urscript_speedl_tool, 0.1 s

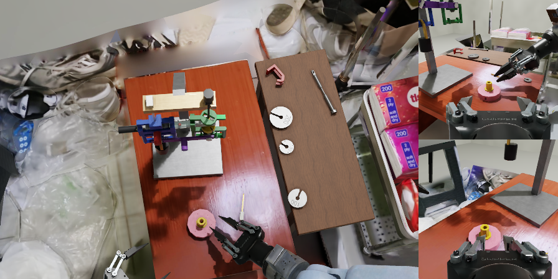R 18 1306 203, -66 53 54, 63 0 78, 31. L -115 1265 118, 73 35 59, 63 1 -78, 79. Camera 1352, 0 95 30, 100 0 0

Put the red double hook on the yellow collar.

speedl(in_tool([0.028, 0.143, 0.003, -0.07, -0.28, 0.07]), a=5) # right
rq_move(206) # right
speedl(in_tool([0.000, 0.000, 0.000, 0.00, 0.00, 0.00]), a=5) # left
rq_move(58) # left
